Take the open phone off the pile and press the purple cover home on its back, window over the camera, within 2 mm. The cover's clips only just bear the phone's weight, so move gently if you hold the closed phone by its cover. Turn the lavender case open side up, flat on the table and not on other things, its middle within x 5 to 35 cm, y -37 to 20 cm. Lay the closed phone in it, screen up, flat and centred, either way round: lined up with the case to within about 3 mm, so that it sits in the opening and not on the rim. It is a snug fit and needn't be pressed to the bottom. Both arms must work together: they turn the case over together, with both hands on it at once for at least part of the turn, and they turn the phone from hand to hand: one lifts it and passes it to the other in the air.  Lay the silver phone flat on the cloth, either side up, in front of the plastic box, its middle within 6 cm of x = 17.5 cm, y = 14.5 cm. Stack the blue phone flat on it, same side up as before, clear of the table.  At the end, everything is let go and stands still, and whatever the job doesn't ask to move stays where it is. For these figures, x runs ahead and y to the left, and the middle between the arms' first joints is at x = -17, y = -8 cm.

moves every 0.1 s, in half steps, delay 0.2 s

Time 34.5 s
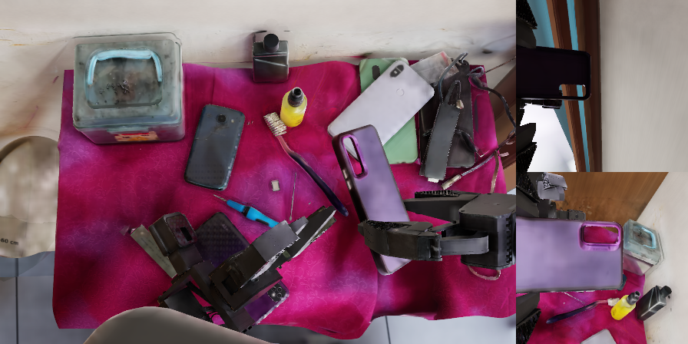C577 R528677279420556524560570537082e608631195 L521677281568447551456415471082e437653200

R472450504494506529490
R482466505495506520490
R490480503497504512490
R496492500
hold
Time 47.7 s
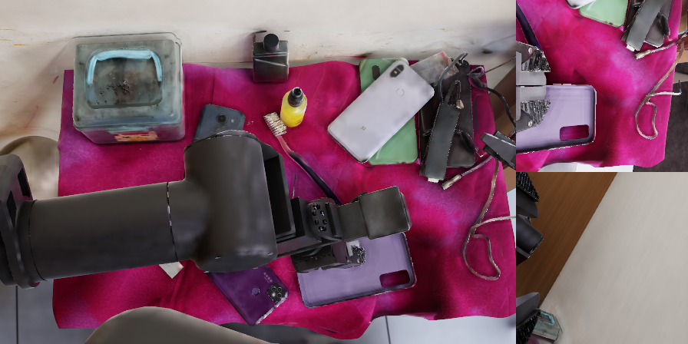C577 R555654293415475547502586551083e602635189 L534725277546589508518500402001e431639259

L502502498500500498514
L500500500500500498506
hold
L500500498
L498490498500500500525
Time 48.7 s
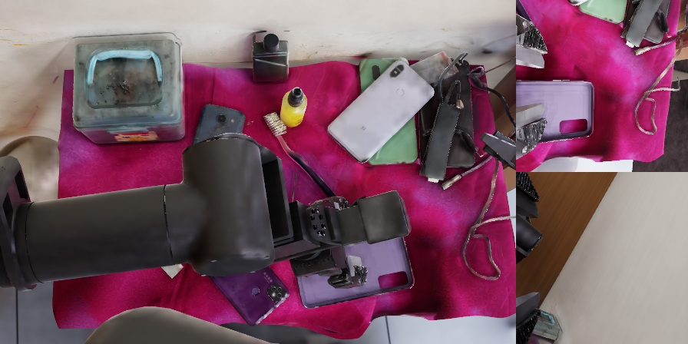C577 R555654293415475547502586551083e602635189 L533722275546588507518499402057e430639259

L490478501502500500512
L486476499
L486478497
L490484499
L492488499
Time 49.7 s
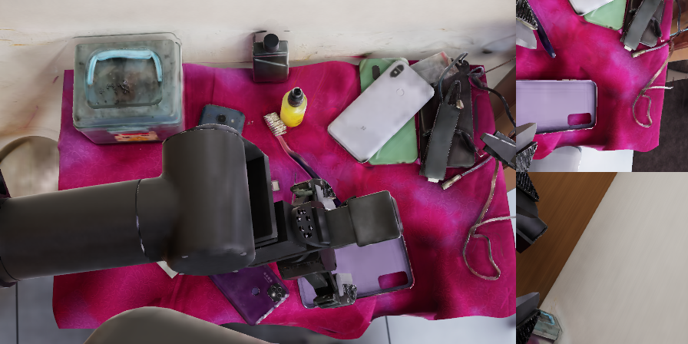C577 R555654293415475547502586551083e602635189 L529715274546588508517500402082e426637259

L505496508500498496500e496502496
L513494515499500490500e492502495
L518492521499500486500e487502493
L518488529501502486500e485502491
L518484533503504484500e483504489
L519480535505508480500e479504486
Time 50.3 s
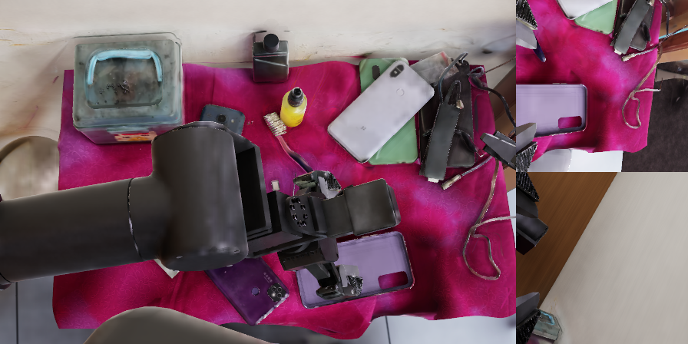C577 R555654293415475547502586551083e602635189 L533713278554584507516498401082e423638258

L512480533507512479500e475504484
L506478530509516481500e475504484
L500476524509520483500e475504482
L489480517511526487500e475502482
L477486508513532491500e473502482
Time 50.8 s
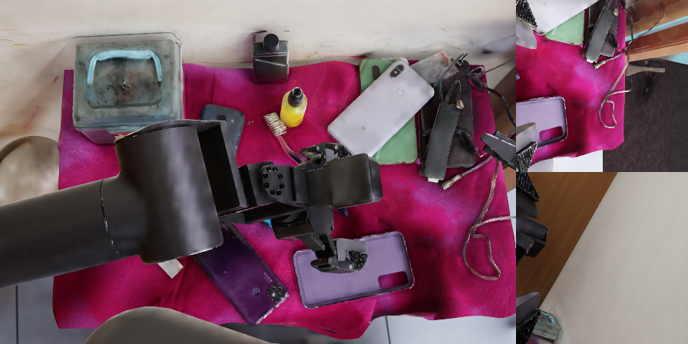C577 R555654293415475547502586551083e602635189 L536707285568573503503502400082e418639254

L464494497514536497500e472502480
L451504488514538503500e474500480
L438512480515540509500e474500480
L424522477513540515500e474498480
L414530476514540521500e477498482
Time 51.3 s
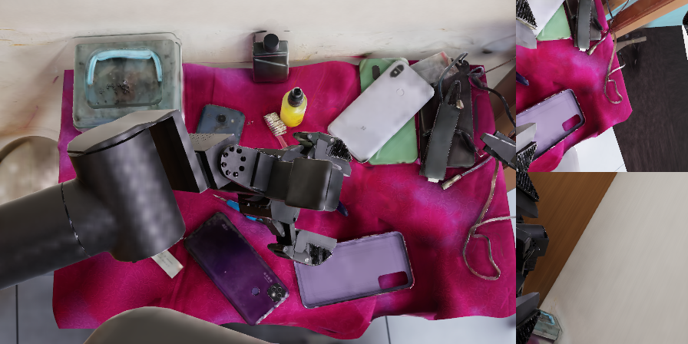C577 R555654293415475547502586551083e602635189 L528705283568572490473512405082e412639250

L406534475512540525500e477498484
L400536477510538527500e479498484
L399536483508534529500e481496485
L401532487508530529500e483496487
L411526490506524526500e485496489
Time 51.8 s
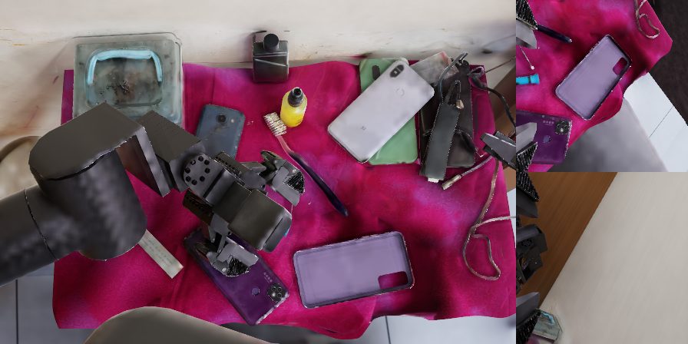C577 R555654293415475547502586551083e602635189 L505713276545586476438511423082e407638245

L423520492504520522500e487498489
L444514496503514518500e491498493
L466508498503508510500e496498496
L486504499e498500498
hold
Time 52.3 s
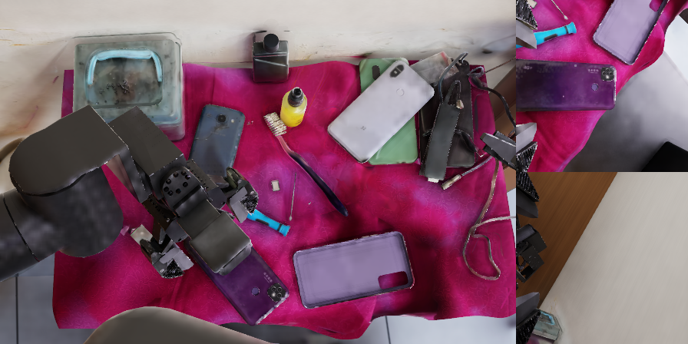C577 R554654293415475547502586551083e602635189 L486719274522594474423500436082e404638243

hold
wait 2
L504508500
L508518497
L512526493
L511530491
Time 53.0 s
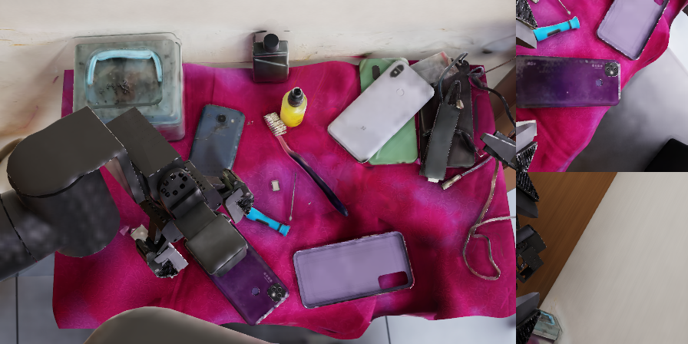C577 R554654293415475547502586551083e602635189 L485720274522594474423500436082e404638243

L511530491
L509526491
L509524491
L507522491
L507520491
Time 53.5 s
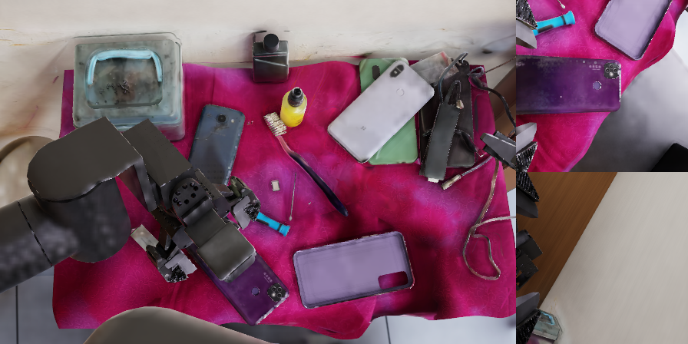C577 R554654293415475547502586551083e602635189 L488727273522594474423500436082e407640242

L507520491
L506512494
L506510494
L506510496
L504508496500500500477
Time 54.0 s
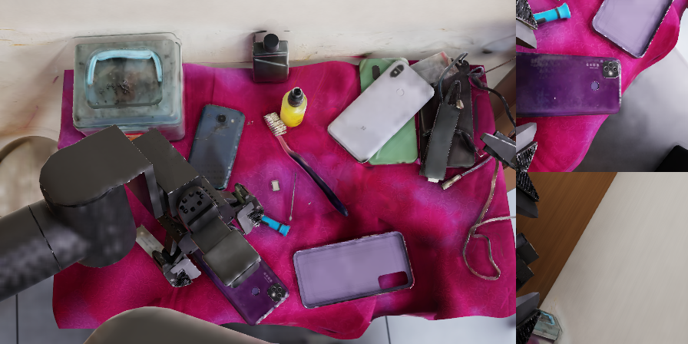C577 R554654293415475547502586551083e602635189 L488730272522594474423500436082e408641242

L504502496500500500477
L502500498500500500480
L502502498500500500486
L502502498500500500486
L502502498500500500486
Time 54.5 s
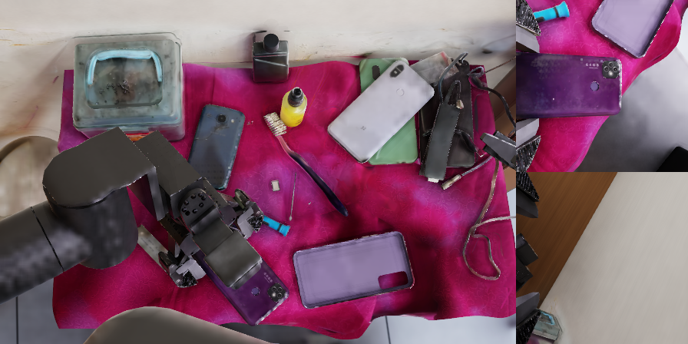C577 R554654293415475547502586551083e602635189 L489731272521594474423500436073e409641242

L502502498
hold
L502494498
L502488498
L502478498
L500472500
L500476504
L500482504
L498484504
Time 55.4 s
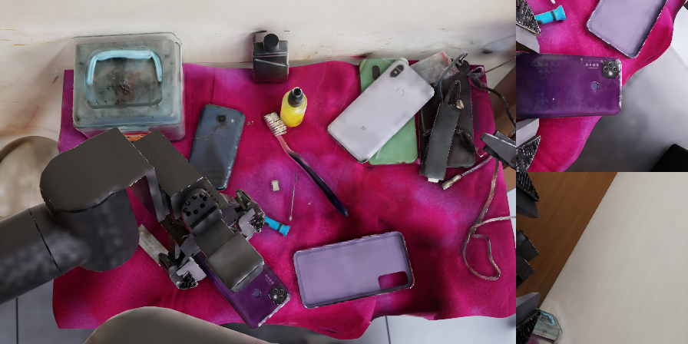C577 R554654293415475547502586551083e602635189 L489727271521594474423500436073e408641242

L500488502
L500494504
L498498502
hold
L498498504
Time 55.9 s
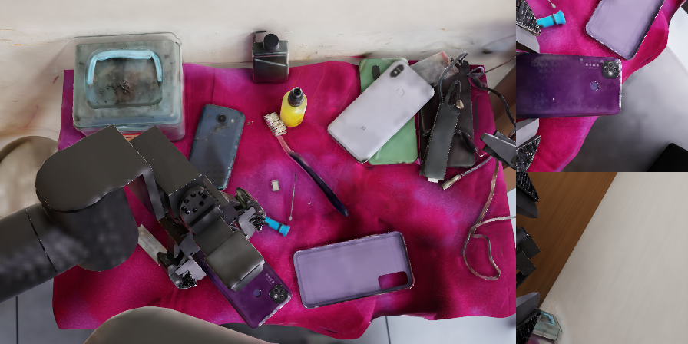C577 R554654293415475547502586551083e602635189 L489725271521594474423500436073e407641241

L500498504
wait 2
L506498498498500498490e502500500
L519494487493496492490e504504496
L540486473487492485490e505508490
L561478457480486477490e511514481
L579468450476480472490e512518473
L590458445470476468490e516520467
L600444443465472462490e517522463
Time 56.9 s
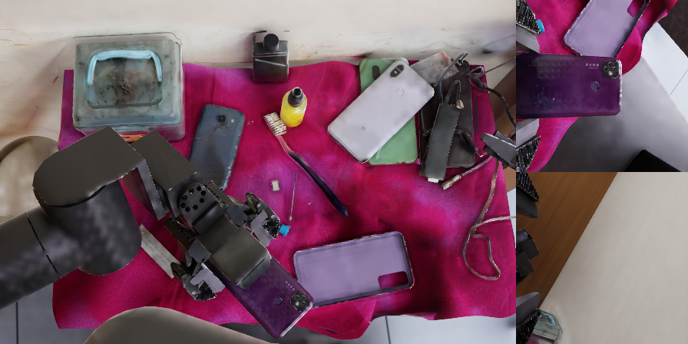C577 R554654293415475547502586551083e602635189 L500721264538586465430502429073e408643238

L603430448461466459490e517522455
L599420457455464459490e518522449
L596410469453460457490e522522446
L589400483449456458490e522520440
L572398497447456460490e521518436
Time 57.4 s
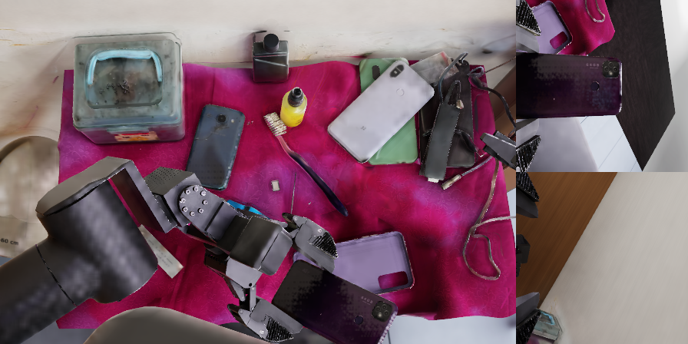C577 R554654293415475547502586551083e602635189 L525702254575551458454494411073e412648227

L557398514445454460490e521514436
L540404529445454462490e519510434
L523414540443456464490e521508434
L508424550443456466490e521506434
L494438555446458470490e519502434
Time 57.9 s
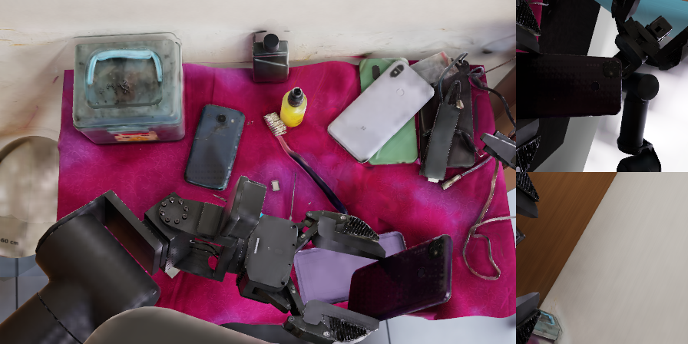C577 R554654293415475547502586551083e602635189 L538677259598504481484460410073e417651212

L482450553448462472490e517498437
L472462552452464473490e518496443
L465474549456468475490e514494447
L463484543460472479490e515494453
L465490537467478482490e513492459
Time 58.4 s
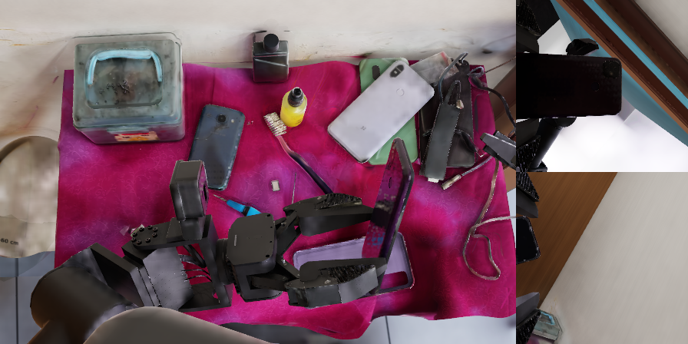C577 R554654293415475547502586551083e602635189 L533665273596479518497426433073e421651198

L468494526473482486490e510494467
L477496520481486489490e506494475
L487498509490492495490e505496486
L496498502e504498494
hold
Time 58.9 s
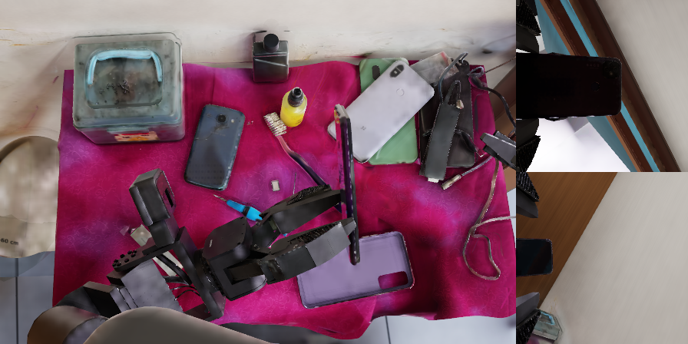C577 R554654293415475547502586551083e602635189 L527664280590475537497414449073e423649191

hold
L502496500
L502496500
hold
hold
hold
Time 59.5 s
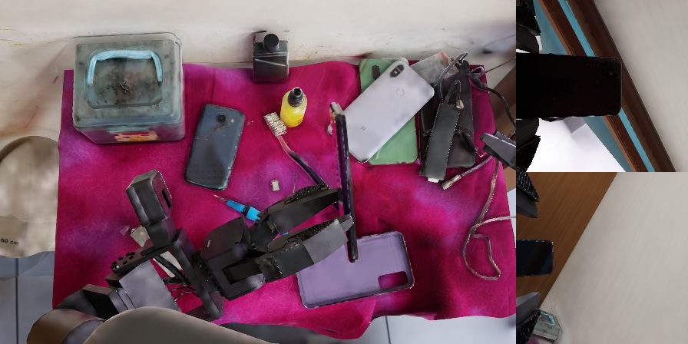C577 R554654293415475547502586551083e602635189 L526664280589475537497414449073e423649190

R488504497500496498500
R475508492500492496500
R453514481501486492500
R438520474501482490500
R442516476499482490500
R446516480499482490500
R448516480501484490500
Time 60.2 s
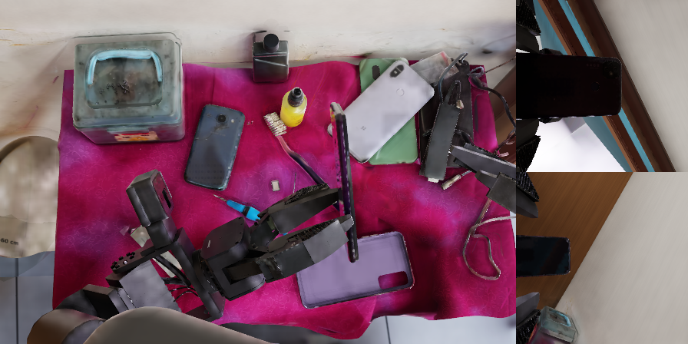C577 R544658288409480537502586551083e602636191 L526664280589475537497414449073e423649190

R453514481499486492500
R461512485500488494500
R471510488500490494500
R477508490500492496500
R481506493500494496500
